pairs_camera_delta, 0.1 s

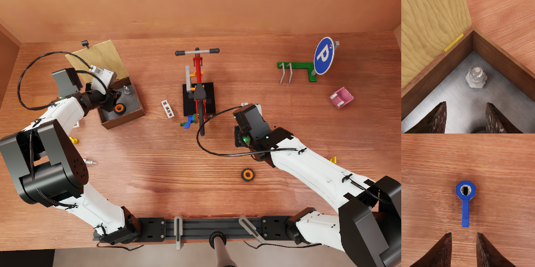R 154 -9 762, 0 -18 98, 100 -6 -2, 22. L -309 -147 812, 26 -36 90, 91 41 -10, 34. Camera 786, -2 -32 -95

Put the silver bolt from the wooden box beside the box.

R: position x=+0 y=-1 z=-1 rotation rx=+0.2 ry=-0.1 rz=-0.1 grip=+1 | L: position x=+4 y=-8 z=+0 rotation rx=+1.5 ry=+4.8 rz=+2.1 grip=-1
